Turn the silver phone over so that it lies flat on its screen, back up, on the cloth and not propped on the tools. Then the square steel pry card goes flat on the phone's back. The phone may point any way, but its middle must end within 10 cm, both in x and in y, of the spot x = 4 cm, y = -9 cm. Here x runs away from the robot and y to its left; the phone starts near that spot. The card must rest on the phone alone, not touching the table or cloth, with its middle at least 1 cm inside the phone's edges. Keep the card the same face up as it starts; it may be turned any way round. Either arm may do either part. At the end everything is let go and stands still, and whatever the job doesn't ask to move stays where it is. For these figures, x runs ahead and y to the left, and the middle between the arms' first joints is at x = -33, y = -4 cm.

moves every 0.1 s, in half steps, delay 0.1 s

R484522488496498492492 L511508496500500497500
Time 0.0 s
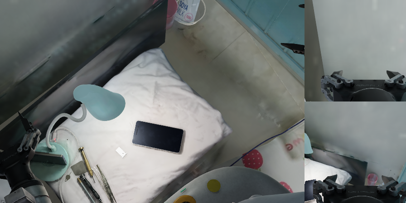C576 R579735356428558539546498589104e653697239 L413736302452525584587502549103e503732165

R469546475492494484492 L523516493502500494500
R455554467492492481494 L530520491502500491500e493488464
R472532478496494489500 L519514495501500493500e473486461
R470530476495494491500e517480521 L521512496500502497500
R469548475492494484500e521478532 L528516494501502496500
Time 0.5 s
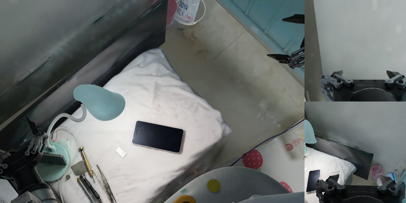C576 R572745352435569533543497590096e655695242 L418740300453526584587497549103e502730160

R457556464492492481500 L530522491502502491500e496488469
R472534478494494488500 L519514495502500494500e482488471
R469530478496494489500 L521514493500500497500
R467544477494494482500e513486551 L529518492501502493500
R456552465491492483500e513486564 L529522490502502491500
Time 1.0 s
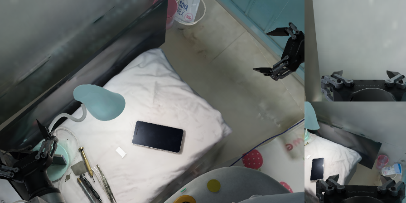C576 R563758344446581524537497593096e659690255 L424745298456528585587491548103e501727154

R472530478496494489500 L518512494e491490480
R470532476495494491500 L519514492499500494500e487488477
R466546476492494484500 L526518490501500493500
R467558464492492478500e517380682 L531520489502502491500
R488544473495492483500 L519514492
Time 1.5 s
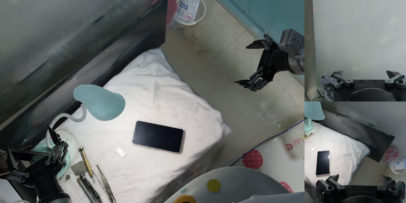C576 R554768339456588518532497595096e661679279 L430749296458530586587485548103e502725150

R483540474494494488500 L516512492501500496500
R469548475494496488500e466480598 L523516490501500493500e496488479
R464554471496494486500 L531522486500500490500e497484475
R480534484496496492500 L519514492
R475532483498498496500e470510545 L517514491502502494500
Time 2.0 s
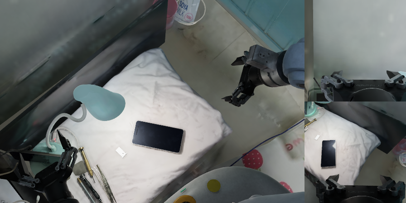C576 R548778333463592512529499596096e655673300 L434752293459532586586481548103e504723146

R468546480499498494500e462524549 L521516486503500492500
R462554470498496493500 L525526481499500492500
R476532486 L516516490e497490485
R474534485 L516514490502500494500e495490483
R468546480498500496500 L521516486502500494500
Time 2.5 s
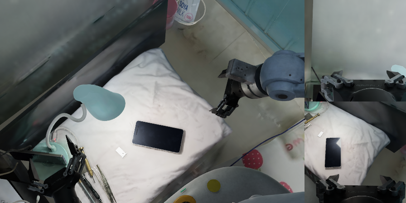C576 R540788328466593512528498596096e647679309 L438755291461532586584475547103e505720143

R462556467495498493500e445538541 L529526482500502490500
R477534487 L519516489501502493500
R477534487500498497500 L516516490499500494500
R469546481499498494500 L520518485501500493500
R461556469498498493500e442542525 L526522483502500491500
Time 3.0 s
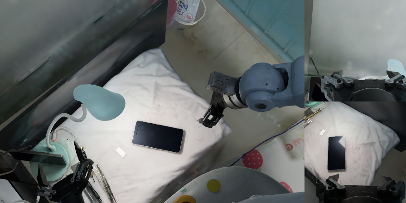C576 R532800321470595508527500596096e637688314 L444760287464534587583469546103e507718140

R477534487 L516516487
R478534485 L514516488501500493500e496490486
R471546482498500496500 L521516486502500491500e497488485
R461556469497498495500e438540514 L526524483501502493500
R479536488e454516520 L520518488
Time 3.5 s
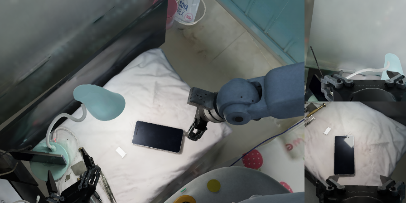C576 R523812314473596506525501597096e624698317 L449764284466534588581463546103e509715137

R479536488501498496500 L517516488499500494500
R471548482499498494500 L522516485502500491500
R464552471497498495500 L526520483502500491500
R481536488e453512514 L516518487499500494500
R487530494e457500522 L515512491499500494500
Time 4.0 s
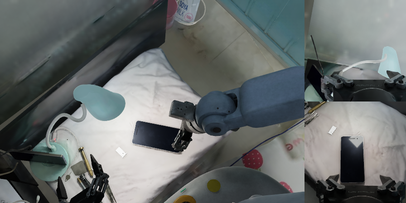C576 R516822309476597505524501597096e613705318 L453768281468536588579459545103e511713134

R485530496 L515510491502500494500
R486528489 L515510491
R491524493 L509512492501500496500e493494492
R492520494e465494518 L509508495e491494493
R493516492e460488525 L509508495
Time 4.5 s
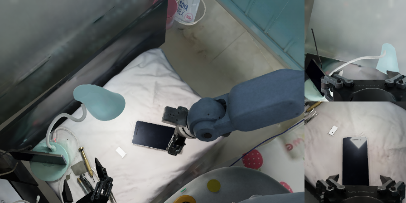C576 R513827307476597504525502597096e606706320 L455769279469535588578455545103e511712133

R493512502 L508506496500500497500
R494510501 L507506495
R495512496 L505506494
R495512496e469490516 L505506497
R497512495500500497500e465486521 L505504497500502497500
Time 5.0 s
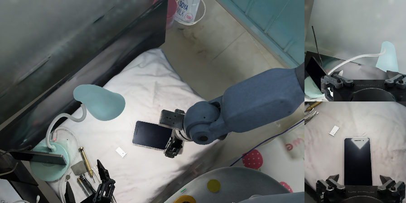C576 R511830305476597504525502597096e601705322 L456770278470536588577455545103e511711132

R496504505 L504502498
R496500505
R503502502
R504502501
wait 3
R499504502
R496508502500498500500
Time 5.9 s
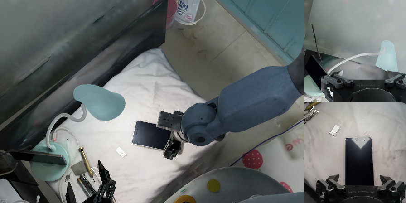C576 R511831306477597505524501597096e596703325 L457771278471536589577454544103e511711132

R492510501
R490510503502496501500e472490513
R490508503e469486516
R492508504
R492510501500496500500
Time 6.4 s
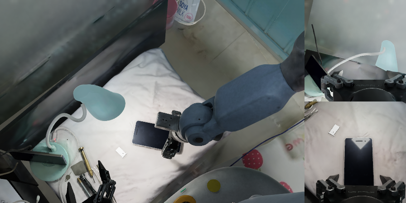C576 R509833307477597505522500598096e592702326 L457771278471536589577454544103e511711132

R492510501
R492508504
R493510502e477492510
R496512499499498502500e474490510
R493510502
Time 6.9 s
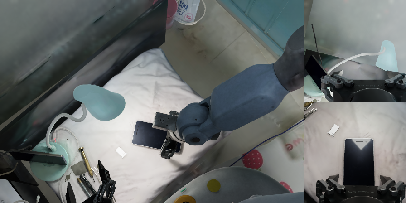C576 R508836307477597504520501598096e588702327 L457771278471536589577454544103e511711132

R498510503
R496510499
R497512498
R500510497e483498502
R498508496e483496505
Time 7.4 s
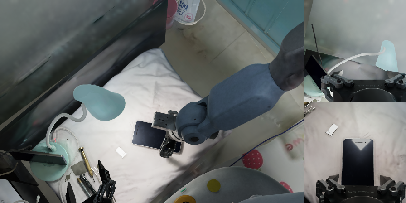C576 R508839307477597504520500598096e586702327 L457771278471536589577454544103e511711132

R497506500
R498504499
R500506497
R500500500
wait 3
R500498497500500500468 L519520515503504490500
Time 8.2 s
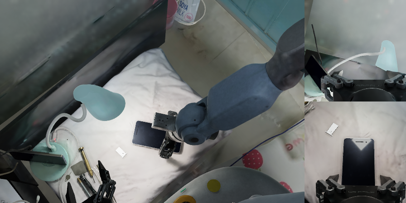C576 R507839308477597504520500598097e584702327 L457771278471536589577454544103e510712133

R501496496500500500468 L538538530505510478500
R499494492500500500476 L531534525502510484500
R503498490498500499489 L530532526502510484500
R502498491498500499489 L540542534505512478500
R499498494500500500489 L524530524503508487500
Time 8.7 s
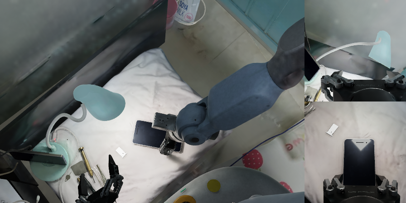C576 R508838307477597505520500598077e585701328 L466779285486536592571439535103e507715137

R498498496e488492506 L521528519501506488500
R498498496e487492507 L530528524504508482500
R495470496488504509490 L533530526502508481500
R494440495476512517490 L533528523504510482500
R496438502474516520490 L534526524505510481500
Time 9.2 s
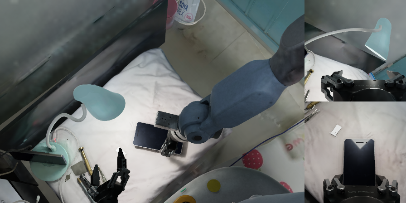C576 R509833307472596498524509597077e589698330 L473785290498535594564428528103e504720143

R492446494474514523490 L533530523503510480500
R494456488473514522490 L537526524503510480500
R497460490474514520490 L535528523503510480500
R497460490474514520490e556492491 L537526524503512480500
R499460489473514522490e554494487 L534526524503512480500
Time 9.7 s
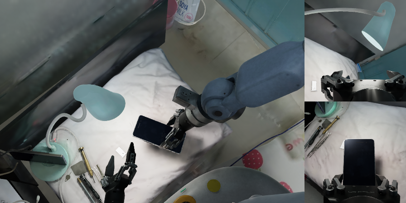C576 R508820304451584478531541586077e605690331 L483792296515530594550416518103e499725151

R499462492473516522490 L535522523506512477500
R499464494474516520490 L539522521505514474500e465518538
R498464496475516519490 L539524521504514475500e461516540
R498464496474516520490 L538524520503514477500
R499464494474514520490 L533520516503512477500
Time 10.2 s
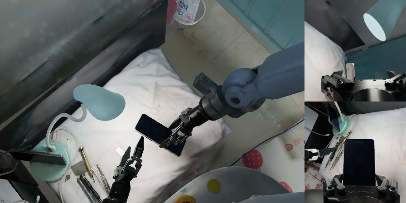C576 R508810302433566467532566568077e615690328 L492796301532519593531405509103e492729160

R502466497474514517490 L526516515503512480500
R500468497474516520490e525514479 L523514513502512481500e463508540
R498470499474516520490e521520476 L521510512503510480500e459506539
R501482498472516519490 L525510507505512481500
R500488503475516519490 L522514507502512481500
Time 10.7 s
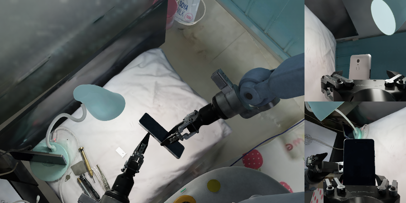C576 R508803300419546462526584547077e619693324 L498797303543508590515401502103e485731170

R499494502475514519490 L520512510502512481500
R499494502474514520490 L521508512502512481500e468504554
R499496504475516519490 L523510510501508488500e471500540
R502498501475516519490 L524510509499506494500
R500498500476514517490 L522508507
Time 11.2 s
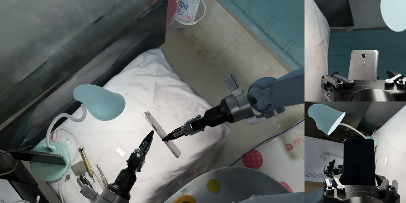C576 R508800300408521466514597522077e617702318 L503799305551501586502400500103e480732180

R499500502479512514490 L520500510
R499498504484510510490e492534468 L515500510e489498511
R499500504492504507490e498520480 L509500507e480496509
R498496503492506507490 L512504501
R495494503489508511490 L512504504
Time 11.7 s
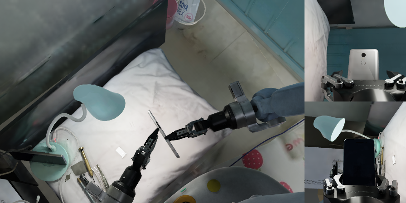C576 R509800300405508471506599508077e615710311 L506798307551500586501400500103e479732181

R497494498486508512490 L513502506
R498500499488508509490 L514500508
R498498503493504505490 L509500505e490498510
R496500502 L506502502e488498509
R495498503 L504504498
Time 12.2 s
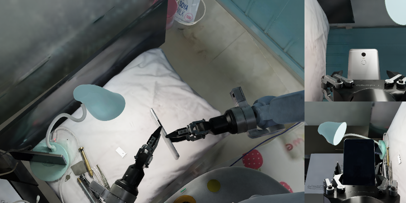C576 R509800300403500474500600500077e612714308 L508798308551500586501400500103e478732182

R494496501
R494494501
R494494501
R494496501
hold
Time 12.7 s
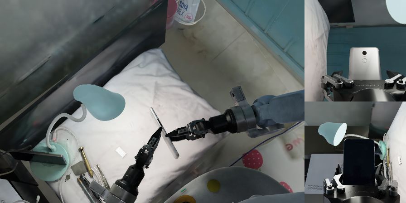C576 R509799300403500474500600500077e612714308 L508799308551500586501400500103e477732182

hold
hold
hold
L502498501501500498461
L503498502501500498461
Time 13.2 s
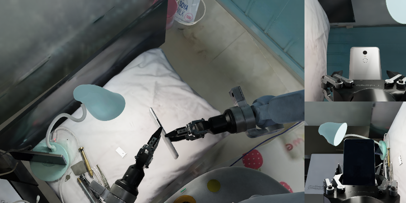C576 R508799300403500474500600500077e612714308 L508799308551500586501400500094e477732182

L503500502500500500471
L504500501500500500489
L503500500500500500489
L503502500500500500489
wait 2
R501500498500500500519
R501500498500500500519
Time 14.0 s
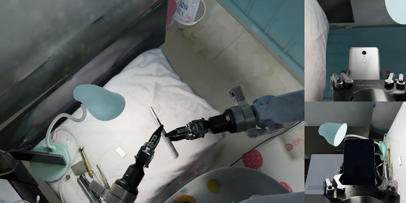C576 R508799300403500475500600500079e612714308 L508798308551500586501400499077e477732182

R503500500500500500515
R505504504
R516504505 L496510502496504515490e472492496
R528504510 L493524502492508529490e460486489
R536502513 L485528503491510537490
